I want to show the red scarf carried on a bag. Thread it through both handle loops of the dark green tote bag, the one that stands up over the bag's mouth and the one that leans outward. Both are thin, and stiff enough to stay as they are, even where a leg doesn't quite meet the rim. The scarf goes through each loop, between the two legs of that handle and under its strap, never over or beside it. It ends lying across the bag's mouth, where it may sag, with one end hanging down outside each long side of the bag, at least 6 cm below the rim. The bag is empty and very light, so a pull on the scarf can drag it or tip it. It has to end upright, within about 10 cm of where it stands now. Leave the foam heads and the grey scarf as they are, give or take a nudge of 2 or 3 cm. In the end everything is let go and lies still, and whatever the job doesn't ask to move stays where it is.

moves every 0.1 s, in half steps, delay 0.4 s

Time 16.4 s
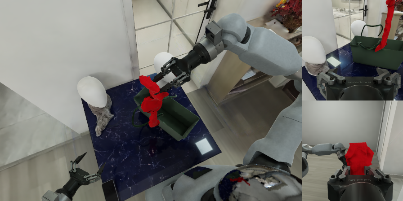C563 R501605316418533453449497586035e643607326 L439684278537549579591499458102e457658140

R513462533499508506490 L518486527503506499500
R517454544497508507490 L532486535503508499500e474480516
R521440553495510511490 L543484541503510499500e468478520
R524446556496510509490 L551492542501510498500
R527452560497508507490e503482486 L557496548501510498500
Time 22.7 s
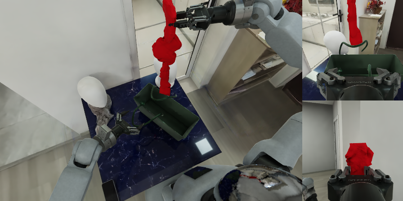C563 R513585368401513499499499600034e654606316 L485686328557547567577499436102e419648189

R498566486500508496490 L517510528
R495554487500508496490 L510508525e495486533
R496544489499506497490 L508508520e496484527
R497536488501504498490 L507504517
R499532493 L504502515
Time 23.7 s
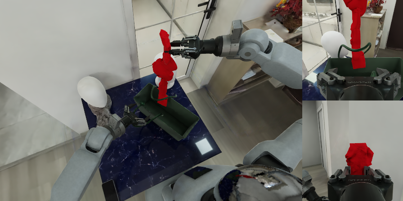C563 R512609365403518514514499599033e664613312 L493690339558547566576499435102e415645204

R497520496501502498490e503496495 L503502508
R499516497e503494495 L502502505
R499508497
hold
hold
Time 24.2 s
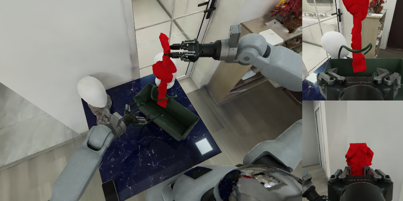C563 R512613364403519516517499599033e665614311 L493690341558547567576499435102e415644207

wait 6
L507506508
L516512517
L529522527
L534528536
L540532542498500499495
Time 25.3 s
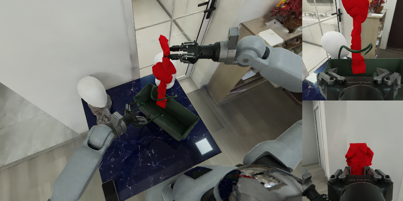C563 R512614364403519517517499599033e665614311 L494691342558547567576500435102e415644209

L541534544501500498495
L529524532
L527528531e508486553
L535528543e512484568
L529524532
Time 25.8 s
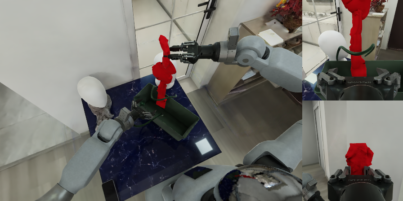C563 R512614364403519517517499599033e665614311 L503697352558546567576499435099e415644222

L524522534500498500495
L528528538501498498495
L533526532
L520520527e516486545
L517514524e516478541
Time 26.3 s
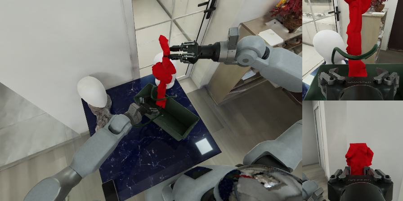C563 R512614364403519517517499599033e665614311 L510703360558546567576499435097e417644235

L515512520
L509508518
L507506512
L508506511
L509506509e509484518
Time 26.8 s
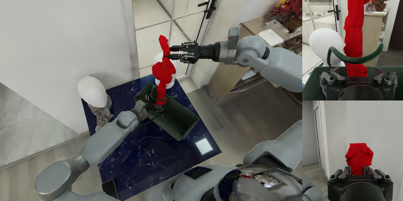C563 R512614364403519517517499599033e665614311 L517709367558546567576499435094e421643247

L508504511e511480519
L506504510
L504502511
L502500505
hold
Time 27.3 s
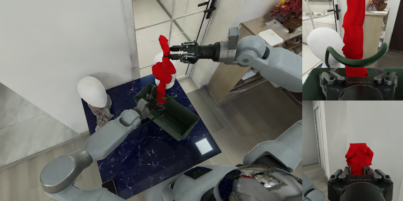C563 R512614364403519517517499599033e665614311 L520711369558546567576499435094e423642251

hold
hold
L500500500501500498460
L500500500501500498460
L500500500500500500460
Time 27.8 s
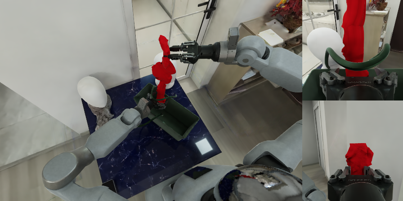C563 R512614364403519517517499599033e665614311 L520711371558546567576499435094e424642253

L500498500500500500460
L500500500500500500460
L500500500500500500460
L500498500500500500460
L500498500500500500460
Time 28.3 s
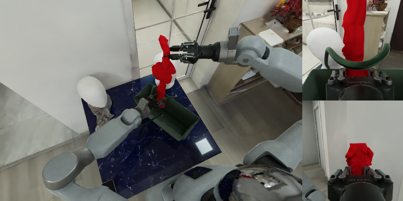C563 R512614364403519517517499599033e665614311 L520712371558545567576499435049e424642253

L500500500500500500460
hold
hold
hold
hold
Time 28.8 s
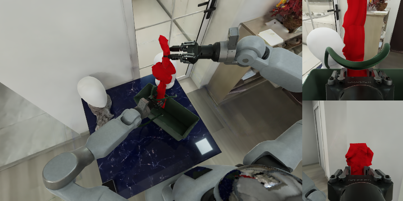C563 R512614364403519517517499599033e665614311 L520712371558545567576499435048e424642253

R509508513 L498500499
R516516526499498502490
R531526546 L496500498
R538538559497498501490 L495498496
R530526548 L495498496
R529526550499500502490 L497500496e502484501
R534528550499496502490 L497500496e504482502
R542536565 L498502495
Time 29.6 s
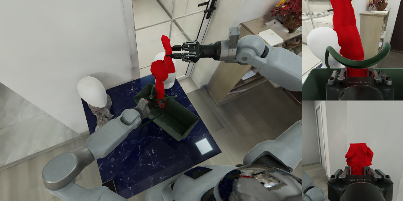C563 R517618370403518514514498599033e665616312 L519712370558545567576498435048e424641253

R529522545499500502490 L500502496
R526522542 L500502496
R532530549499496502490 L495500496
R540538564 L494500495
R527526544 L497500496
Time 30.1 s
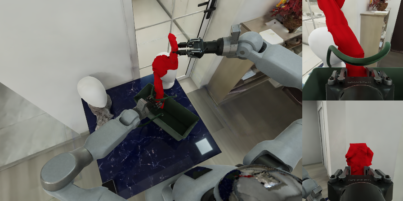C563 R524625380402517512512499599033e665619313 L518712370558545568576499435048e424640252

R524526538499498502490 L495502496
R528534543 L495502493
R536548559500500500490 L493502492
R533554551499498502490 L492500489e499488493
R529558545 L490500488e497488492
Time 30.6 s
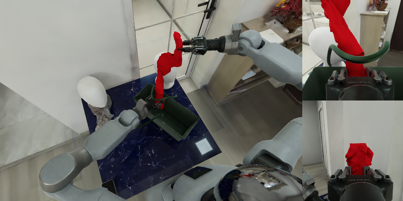C563 R530631390401515508508499600033e663621317 L518712369558545567576498435048e423639251

R529564545497498501490 L489500490
R526562539 L488502488
R524568538499498502490 L486500487499500502490
R521568535 L487500485
R515546525 L495500491
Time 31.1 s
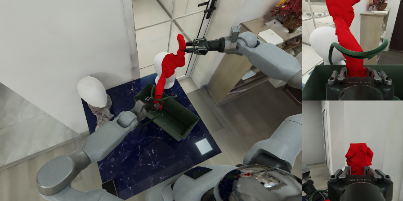C563 R538644401401513505505499600033e659624322 L515712367558545568576499435048e422638249

R514542522499500502490e488526516 L492502489
R516552526501498503490 L489502486498500504490
R522572533499498502490 L485502484
R515572525499496502490 L484498479496500505490
R506574519 L477500473492500507490
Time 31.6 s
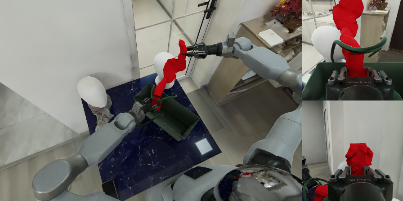C563 R541657407401512503503499600033e654628327 L513711365558546568576499435048e421637246

R503564512500498500490 L480498477493500505490
R496560500499494502490 L476498471489500508490
R486562491499494502490 L469498463482500514490
R486560489498496499490 L474492467485500513490
R481552480500494500490 L473494465484502515490
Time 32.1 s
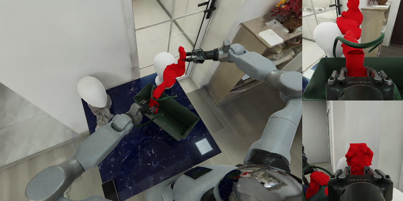C563 R544675411401510499499499600033e648637334 L508711360555551566576500436047e420634240

R474550472500492500490 L466500455479502516490
R476544475498494499490 L472494466484500515490
R478534476500494500490e494520504 L475496470484500515490
R478528476500494500490 L476502466481500515490
R479522479 L480500473484500515490e522442510
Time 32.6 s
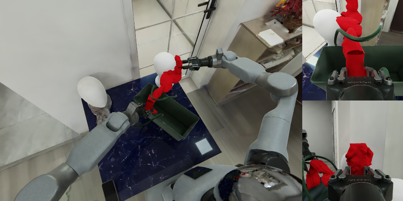C563 R539689407401510493493499600033e643643337 L500710350548568555576499435047e420627235

R486514487500496500490 L488500483489500508490e523440511
R489510486 L486502487491500509490
R490510488500496500490 L485506486488500510490
R490508488 L489502486489500508490e528450516
R491508491 L489500490492500507490e533442514
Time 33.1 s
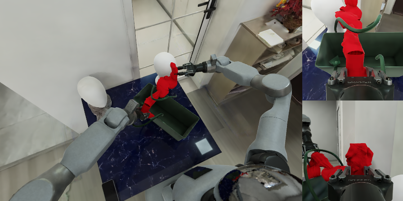C563 R534695402401510489489499599033e641646339 L495710344540579546576499436047e422618235

R495504493 L486502491494500508490
R495506491498498499490 L488504492495500506490
R495506491 L490502488493500505490e531456513
R493508492500496500490 L490502488492500507490e541444516
R495506496 L489500495495500506490
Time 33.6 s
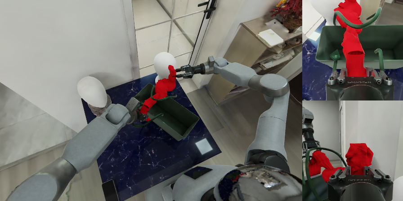C563 R532697399401510487486499599033e640647339 L493710341535585539576499435047e428607237

L494502499
R503498504 L497502501e510488503
Le510488503
hold
hold
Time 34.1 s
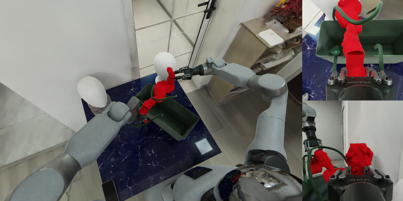C563 R530698397402510484484500599033e639647340 L491710339531588535576499435047e434599240

hold
hold
hold
hold
hold
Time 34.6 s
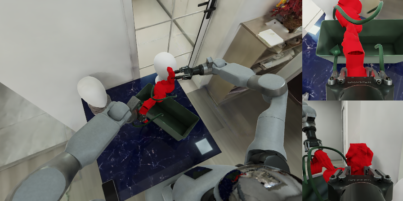C563 R530698397402510484484499599033e639647340 L491711339531589535576499436047e435598240

hold
R495502493 L496502498498500504490
R488504488 L494506495492500507490
R483512481501500498490 L490512493488500510490e550456531
R482518478 L489514495488500512490e563448539
R485530480500498496490 L485518495486500515490
R487542485 L488522497484498515490
R493550492 L496524500486498511490e567472550
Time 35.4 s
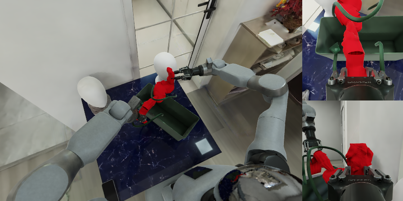C563 R529699396402510485485499599032e639647340 L490712337528591530576498435047e439595244

R498552499500500496490 L501522503489500508490e572470548
R501542503 L492514503493500510490
R501530503 L494510504495500506490
R501528503 L499510502496500505490e540488524
R501522503 L500512500496500505490e542486523
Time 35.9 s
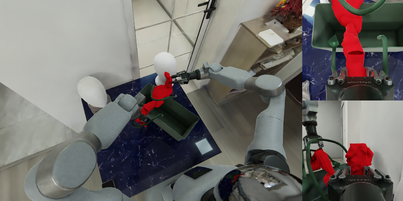C563 R527709394402513485485500599032e637650341 L489718336517597518577499436047e453587254

R499518502 L498508499
R501514503 L497504501497500501490
R501512503501500498490 L498506499496500503490
R499512502 L498508499e523498513
R499514502 L501508498496500503490e523498513
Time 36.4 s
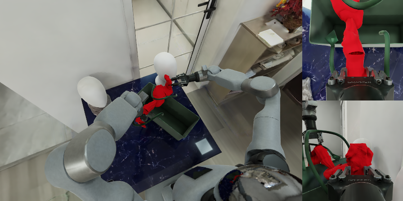C563 R528715395402514485485499599032e635653341 L489720337513598515577500436047e463584260

R500516500 L500508496
R500508500 L500504500
Re492494503
hold
hold
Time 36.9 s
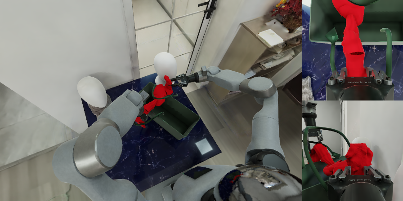C563 R528717395402514485485499599032e633654342 L488721337511599513577500436047e466584262

hold
hold
hold
hold
hold
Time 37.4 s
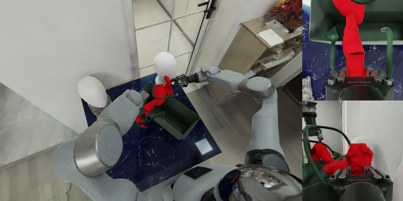C563 R528718395402514485485499599032e633654342 L488721337511599513577500436047e466584262

hold
R500500500500500500540 L500500500500500500515
R500500500500500500540 L500500500500500500515
R500500500500500500540 L500500500500500500512
R500500500500500500533 L500500500500500500505
R500500500500500500519
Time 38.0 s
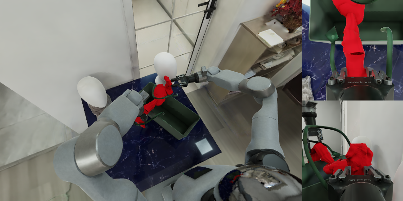C563 R528718395402515485485499599036e632654342 L488721337511599513577500436048e466584262

R500500500500500500510
hold
hold
hold
hold
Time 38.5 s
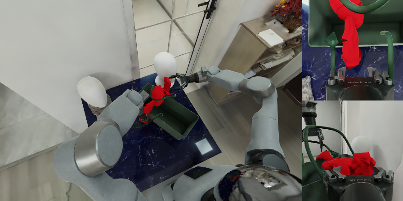C563 R528718395402514485485499599088e632654342 L488721337511599513577499436060e466584262

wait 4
R508500497 L500484500
R518500495 L499468497
R532502489 L498444499
R538502485 L498430499
R526502488 L499452502
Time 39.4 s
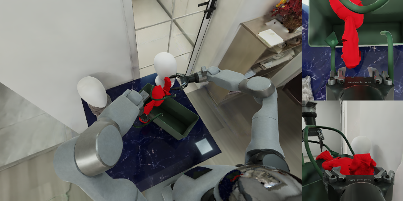C563 R528718395402514485485499599088e633654342 L488721336511599512577499436060e466583261

R529500490499500497500 L496452498503500499500
R542500487500500496500 L493440488504498497500e516468454
R545500491 L491436491505498498500e521464452
R552502490499504493500 L486444478509498495500
R561504489501506489500 L483444465512496490500
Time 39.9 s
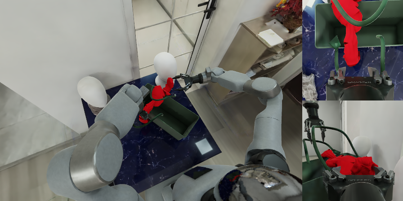C563 R535718394402515486485499599088e638653340 L489709336511599512577499436060e468578255

R554500495500508491500 L484456468509496491500
R552500494499508488500 L485466462512496490500e500478427
R559502493500508487500 L483466452517496488500e500478409
R561498498502510487500 L478468449514494489500
R548500497501508489500 L486478455512496490500
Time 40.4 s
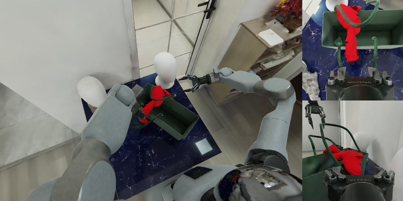C563 R548719392403521489489499599088e647648335 L486694331516597519578500438060e467572240

R538498496500506491500e540496468 L488482465512496490500
R530500497499506493500e534502472 L490486471509496491500e507494450
R525496499500506496500 L493488477507498495500e517492466
R518498495 L494490481505498498500
R514498498499502497500 L495492487504500495500
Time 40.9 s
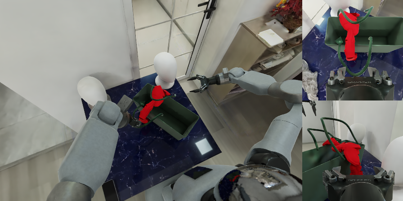C563 R562720392405532496496499600088e657642328 L482686321524592532580500441060e464569221

R512502497500502496500 L494494488
R512500497 L496494489504498497500
R512500497499502497500 L498492490504498495500
R512504497 L497492488504498495500
R510502498499502497500 L495494491e504500482
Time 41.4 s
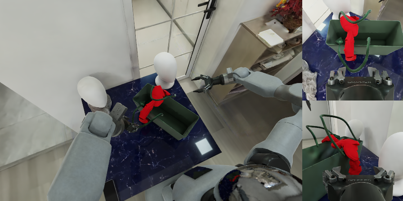C563 R567719392407537500499499600088e663642323 L480683317527589537581499442060e464569211

R506502496 L500498496e508496493
hold
hold
hold
hold
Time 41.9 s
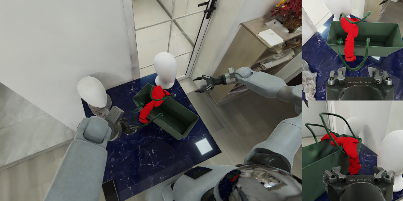C563 R571719392408539501501499600088e664641321 L479682315529587539582499443060e464569207

hold
hold
hold
hold
hold
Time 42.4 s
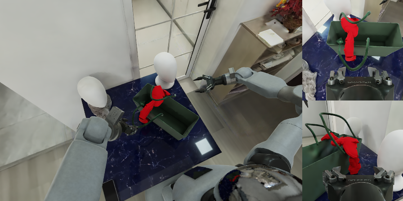C563 R570720392408539501501499600088e665641321 L479682315529587539582499443060e464569207

hold
hold
hold
hold
hold
